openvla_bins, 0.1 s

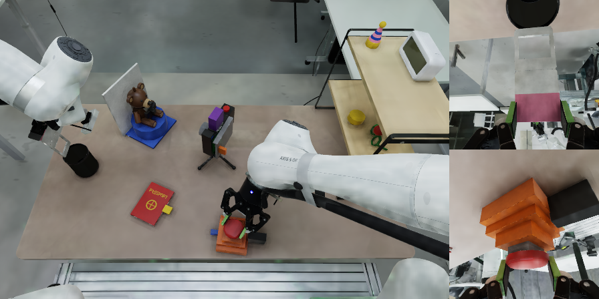R 25 223 794, -41 83 37, 79 53 -32, 56. L -525 -61 789, -65 42 64, 1 84 -54, 57. Camera 879, 2 -53 -85

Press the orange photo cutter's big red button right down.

128 128 128 128 128 128 47 128 129 129 128 128 128 52
